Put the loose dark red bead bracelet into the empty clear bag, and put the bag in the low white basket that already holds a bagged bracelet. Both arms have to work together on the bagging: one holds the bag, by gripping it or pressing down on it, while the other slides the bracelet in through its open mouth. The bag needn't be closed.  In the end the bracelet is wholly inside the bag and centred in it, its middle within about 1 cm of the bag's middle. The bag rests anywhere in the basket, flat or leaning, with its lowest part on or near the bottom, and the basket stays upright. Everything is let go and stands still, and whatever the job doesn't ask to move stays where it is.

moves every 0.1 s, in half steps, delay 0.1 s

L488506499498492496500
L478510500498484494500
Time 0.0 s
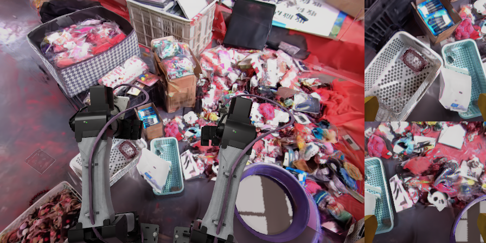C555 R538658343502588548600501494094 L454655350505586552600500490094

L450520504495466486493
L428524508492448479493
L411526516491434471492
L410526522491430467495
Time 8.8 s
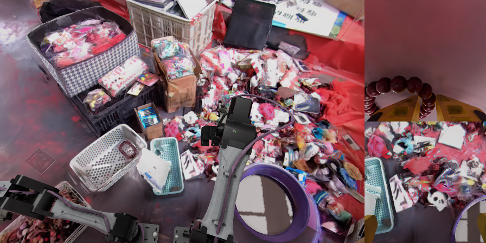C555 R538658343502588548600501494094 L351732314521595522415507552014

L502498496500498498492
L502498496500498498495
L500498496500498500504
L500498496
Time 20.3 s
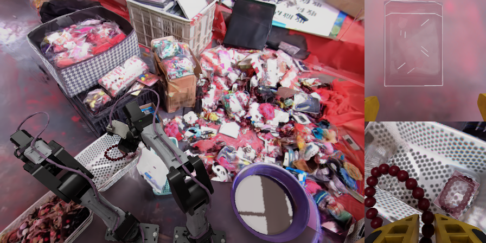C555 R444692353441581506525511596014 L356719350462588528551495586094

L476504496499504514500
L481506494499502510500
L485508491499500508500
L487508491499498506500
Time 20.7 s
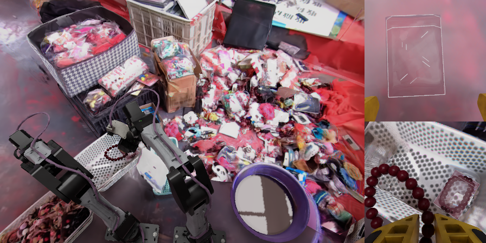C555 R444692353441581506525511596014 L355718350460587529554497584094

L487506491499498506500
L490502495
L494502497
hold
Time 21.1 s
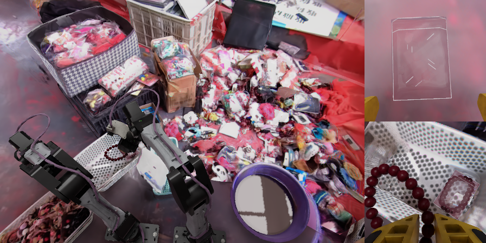C555 R444692353441581506525511596014 L353719349457586528553499585094

hold
hold
hold
L500516498
L496528496500498498500
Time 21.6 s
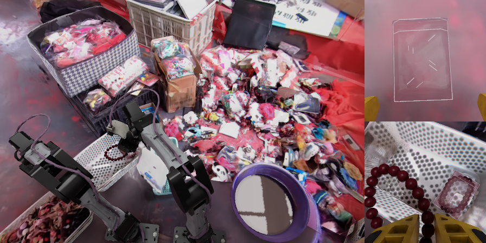C555 R444692353441581506525511596014 L353719349456585528553499585094

L494538495
L490540495500496498500
L492522499
L490516503
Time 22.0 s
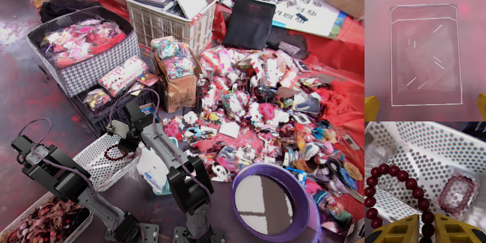C555 R444692353441581506525511596014 L353726348458587526552499585094

L490512505
L490516505
L494514502
L496512502
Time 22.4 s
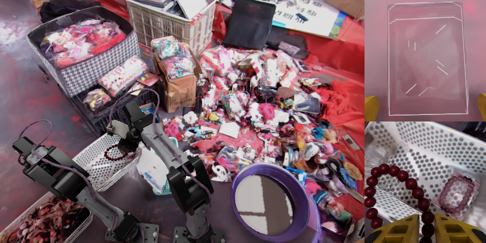C555 R444692353441581506525511596014 L351729348458587527552499585094

L494510502
L494512504
L494516504
L496514502
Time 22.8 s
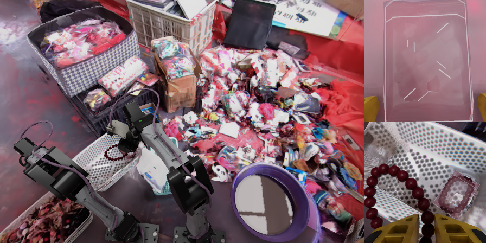C555 R444692353441581506525511596014 L351731349457586527552499585094

L496508502
hold
hold
hold
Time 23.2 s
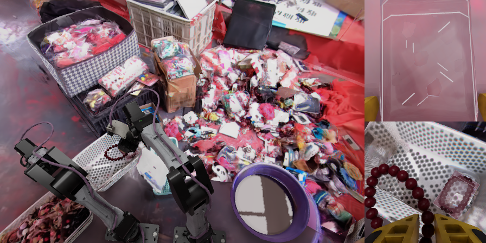C555 R444692353441581506525511596014 L350732349457586527552499585094

hold
L500500500502498500494
L500500500502498500494
L500500500500500500488
L502500500500500500488
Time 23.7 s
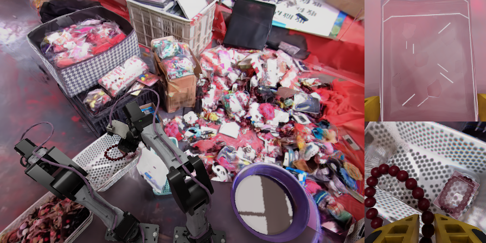C555 R444692353441581506525511596014 L350732349457586527552499585085

L502500500500500500488
L502500500500500498488
L502500500500500498494
L502500500500500500494
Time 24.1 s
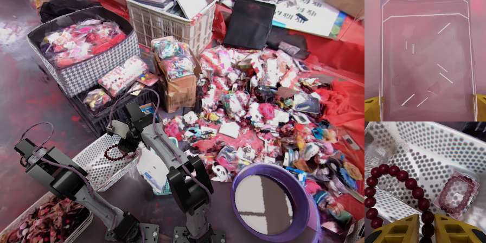C555 R444692353441581506525511596014 L350732349457586527552499585079

L502500500500500498494
L502500500500500498504
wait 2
R506498499 L502488500
R512498501 L502476500
R526496500500498498500 L510440497500502498500
R542494500500496496500 L516406495500504500500
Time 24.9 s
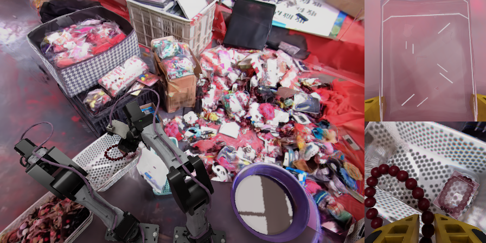C555 R445692354441581507526510596014 L351732349458587527552499586079

R558490497497496492500 L543366490498520498500
R568488492497494492500 L561330491496534502500
R573486486495492492500 L588336491494556501500
R575486482495490492500 L609364489490572497500
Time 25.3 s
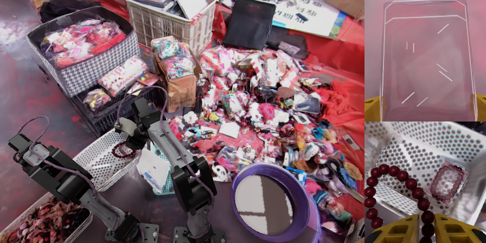C555 R455691356444583508526509596014 L358714346462588528560501580079

R572486478493488493500 L627412485485584491500
R570488476493488493500 L635444485483590489500
R570488472491488493500 L639460482487594489500
R572488470491488493500 L643466482491596489500
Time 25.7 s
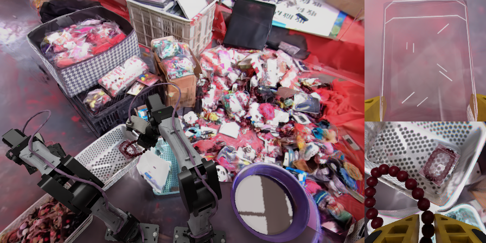C555 R466689356447585507525508597014 L374703342478592532585502553079

R572486468491488493500 L645468482497598488500
R569486466490488495500 L645466484501598490500
R567486462490488495500 L647468484507598489500
R565486460488488497500 L647468484511598491500
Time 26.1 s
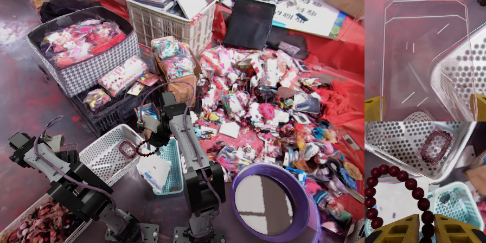C555 R478686356451587506523507597013 L393700337499594534599497512079

R555488459488488497500 L647466484517598491500
R547488462488488499500 L647466484521596490500
R531492463490490499500 L647466486527596490500
R521494466490492501500 L649466483531594489500
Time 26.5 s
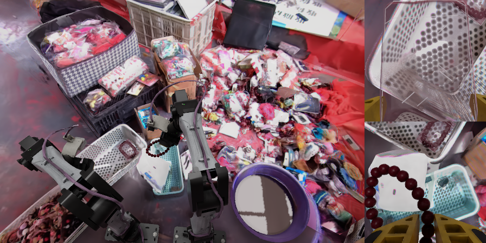C555 R487684354453588503521508598013 L411697334518592536595494469079

R509496469490492501500 L649466483535592489500
R504498474490494503500 L647464484539590489500
R500500478490496503500 L647468486541588488500
R500500480490498503500 L645472486543586488500
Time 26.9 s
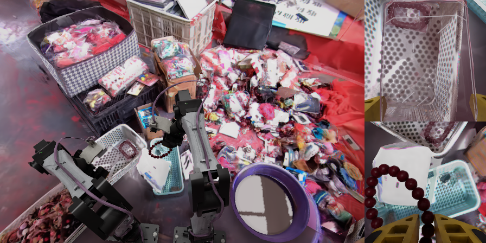C555 R488683353453588502518508598013 L430695331537586536573497432079

R500500480490498503500 L632480491539576491500
R500500480490498503500 L616484494536564493500
R499500484492498503500 L588488499528548494500
R499500488494500502500 L568490500522534494500
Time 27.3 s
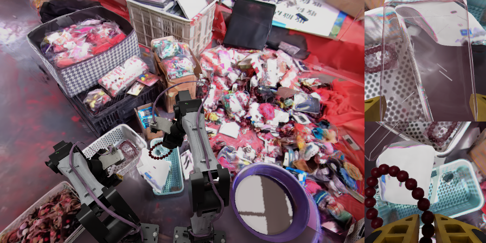C555 R488683351452588499518510598013 L446695330550580532546507411079

R499500494 L544488502516520495500
L530488501512512495500
L522484502512506495500
L520486502509506493500
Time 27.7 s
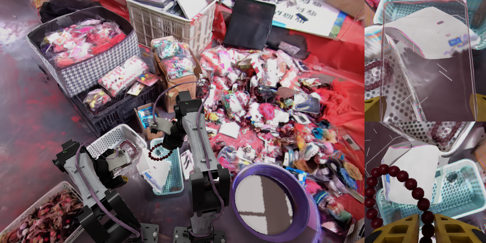C555 R488683350452588498518512598013 L449695330552580531540509409079

L520486500509506493500
L520486500507506493500
L518488498505504494500
L516490497504502496500
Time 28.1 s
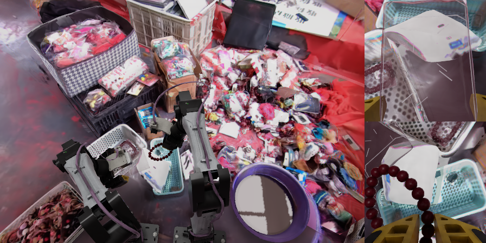C555 R488683350452587498518512598013 L450694331553578533538512408079

L510494495
L506498496
hold
hold
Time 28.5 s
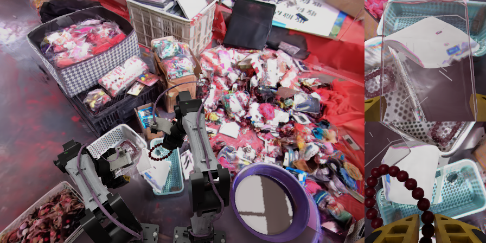C555 R488683350452587498518512598013 L452693330555577533538512408079

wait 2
R504510504
R509516507
R511522509500500502500
R507518507
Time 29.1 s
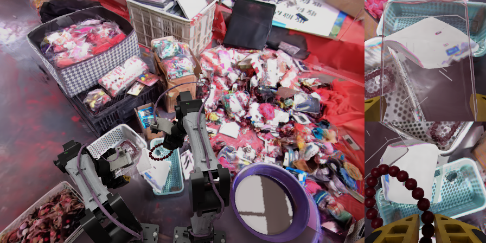C555 R489684350452587498519512597013 L452693330555577533538512408079

R499518506
R492518505
R490522503
R488524503500496502500
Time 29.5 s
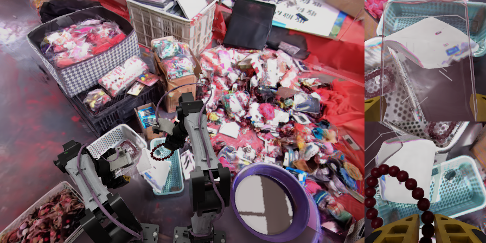C555 R490687351451587499519512597013 L452693330555577533538512408079

R490520503
R490512503
R492508503
R492506501
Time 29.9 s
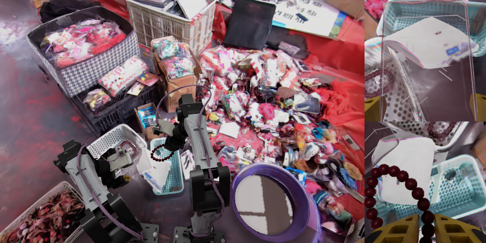C555 R489688351451587499519512598013 L452693330555577533538512408079

R492506499
R492506499
R492506499
R494504499
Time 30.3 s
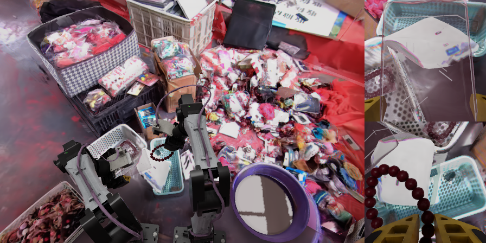C555 R489688352451587499518511598013 L452693330555577533538512408079

R498504498
hold
hold
hold
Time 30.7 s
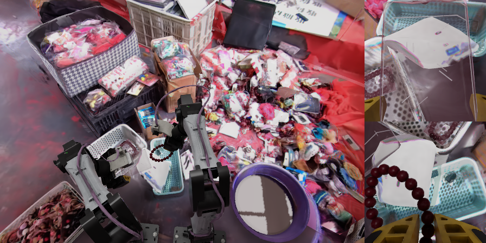C555 R488689351450587498517512598013 L452693330555577533538512408079

hold
R494504499
R490506497498502502500
R488506497
R486502495
R484498497
R486496495
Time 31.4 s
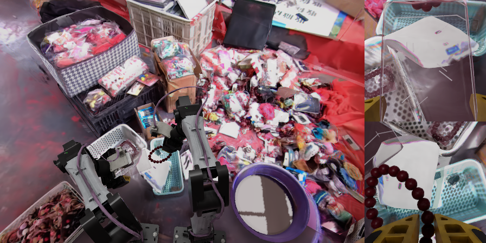C555 R487691351450587497516513598013 L451694330554578533538512408079

R483494493
R479492492 L506496501
R479490492 L508496501
R477488490 L510494501501500494500
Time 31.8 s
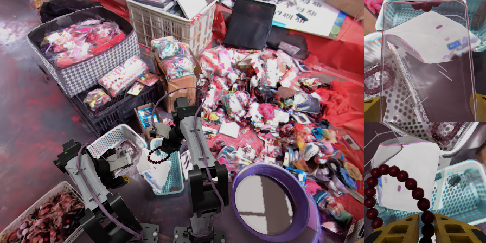C555 R485692351451587498517512598013 L450694330552579532538513408079

R473488486 L510492501501500492500
R471488486 L512492499501500492500
R467488485499502506500 L512492499501500492500
R469492485 L512490501501500492500
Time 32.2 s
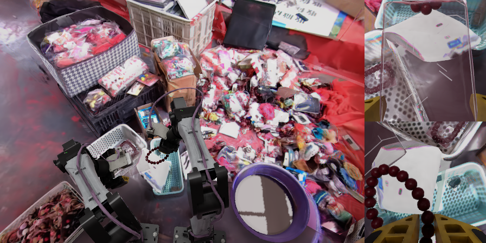C555 R482691349450587497516512598013 L451694330554578532538511408079

R483494493 L504494502
R490496497 L500496502
R488496497
R490498497
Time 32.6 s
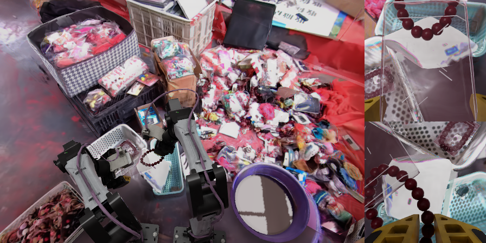C555 R479691347449586496516514598013 L452694330555577532538511408079

R490498497504504498500
R490498499504504498500 L496500502
R490498501504504498500 L496500502
R490498501504504496500 L496500502
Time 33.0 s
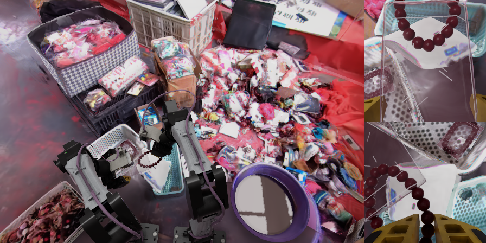C555 R476691346449586495516515598013 L452694330556577532538511408079

R490498499506504496500 L496500502
R492498501506504496500 L496500502
R492498501506506496500 L496500502
R492498501506506496500 L496500502
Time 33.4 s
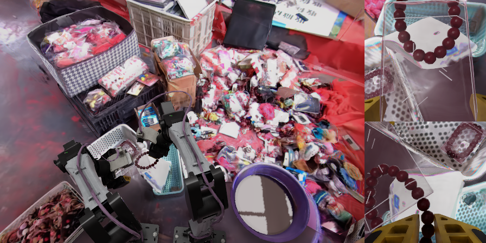C555 R474691345448585495515515598013 L452694330555577532538511408079

R494496502506506496500 L496500502
R500496504506506496500
R505496508506506496500
R507496507506506496500
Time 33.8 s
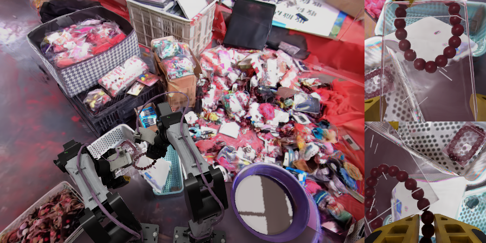C555 R472691344448585495515515598013 L452694330555577532538511408079

R507496507506506496500
R507496507506504496500
R507496507506504496500
R506496505504502496500
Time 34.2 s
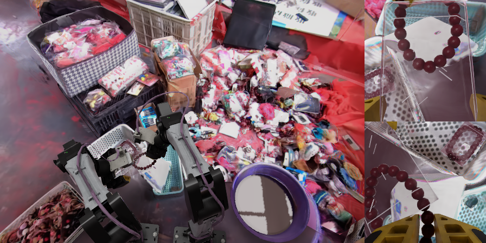C555 R472691344449586496517514598013 L452693330555577532538511408079

R504498504
R504498504
R502500504
R502500504
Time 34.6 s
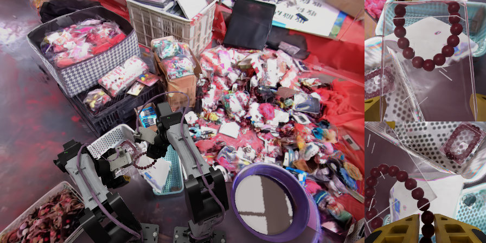C555 R473691344449586497517513598013 L452693330555577532538511408079

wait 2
R502498502502500500514
R502498502502500500511
R498498500500500502506
R496496498
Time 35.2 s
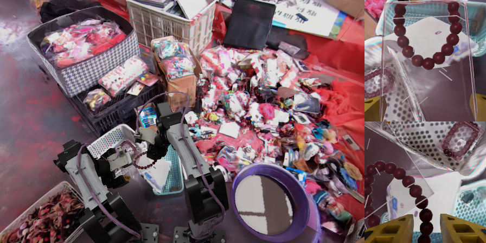C555 R474692345452587498518512598025 L452693330555577533538512408079

R496496498
R496496498
R500486498
R504476498500498504500
R516464495503484508500
R529458491505472512500
R537470487507458517494
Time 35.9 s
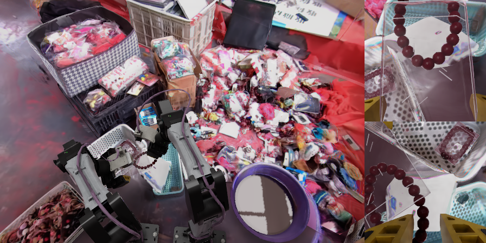C555 R475687347449586500514508599024 L452693330555577533538512408079

R534486479508448521494
R528502476510442523488
R522506478510440525489
R521512482512440529492
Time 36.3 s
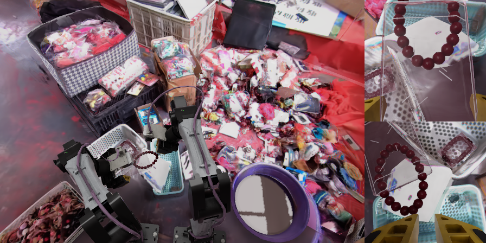C555 R482684346442581495491499600009 L452693330555577533538512408079

R521514484513440531495
R515528487510448529495
R507540487508456525500
R493536485502470518500
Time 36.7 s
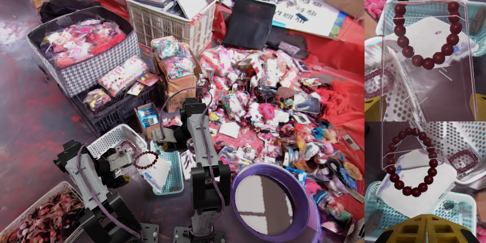C555 R486687347435575488467487594000 L452693330555577533538512408079

R484532479495482512500
R487524483491490509500
R489518487491496507504
R491516489488498505500
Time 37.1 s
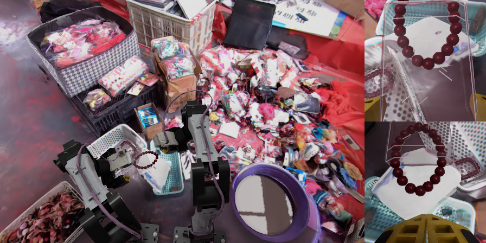C555 R485689346434574486461483591000 L452693330555577533538512408079

R491516487488498505500
R491516487486498505500
R493514485486498505500
R493514487488498503500
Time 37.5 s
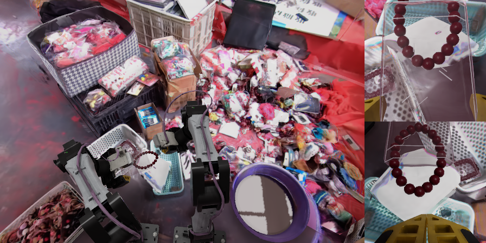C555 R485690346433573485461483591000 L452693330555577533538512408079

R495510488490498501500
R497504490492500501500
R499500494
R502500496
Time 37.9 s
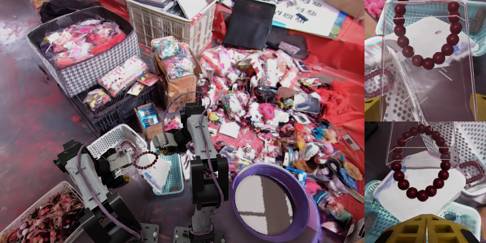C555 R484691345432571482461486591000 L452694330555577532538512408079

hold
hold
hold
hold
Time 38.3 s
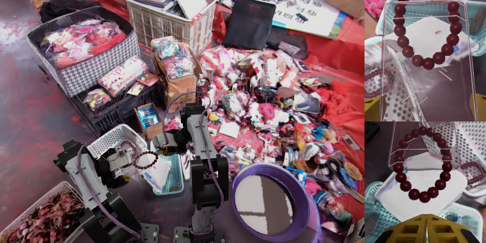C555 R484691344432571481461487591000 L452694330555577532538512408079

R496504496
R489508491498500500500
R477506488
R467500491
R461492493506502501500
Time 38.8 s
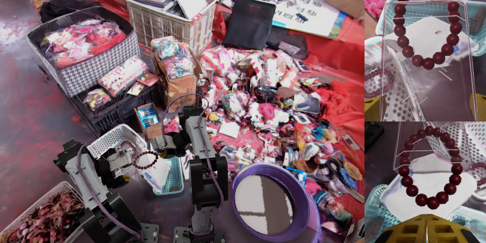C555 R482693341433571477460492591000 L452694330555577532538512408079

R461486495510502501500
R462480497512504503500
R462478497512504503500
R466480499512504503500
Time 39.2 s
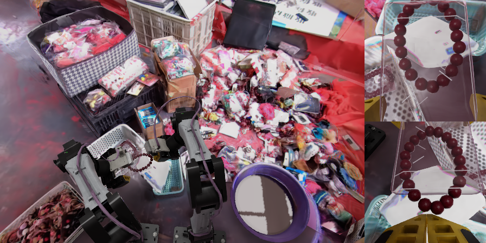C555 R476694338434571476459493591000 L451694330555577532538512408079

R468482501510504503500
R472484504510504503500
R476484504512504503500
R482482505512504503500
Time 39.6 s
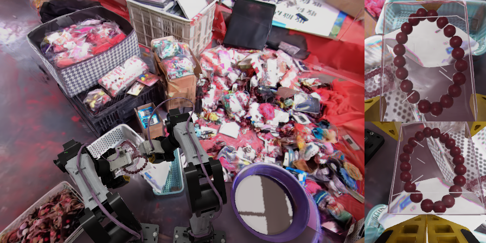C555 R472694337434571476460493591000 L451694330554578532538512408079

R484482505512502503500 L504496500
R489482507512502503500 L506496499
R491484507510500503500 L506496499
R491484507512500503500 L506496499
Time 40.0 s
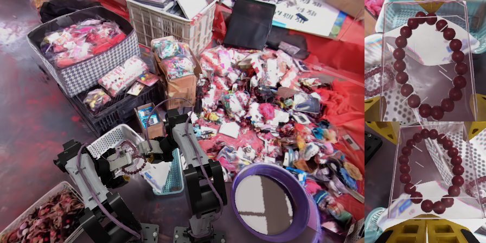C555 R472694337434571477461493592000 L451694330554578532538512408079

R491484507512500503500 L506496499
R493486507510500503500 L506496499
R496492504506500503500 L506496499
R500498504
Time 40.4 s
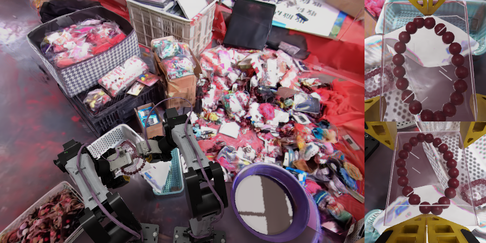C555 R470692338433571480460488591000 L451694330555577532538511408079

hold
hold
R510498505 L486496499498496500500
R521498510 L472492498496492500500
R542492521500502500500 L433488514488480503500
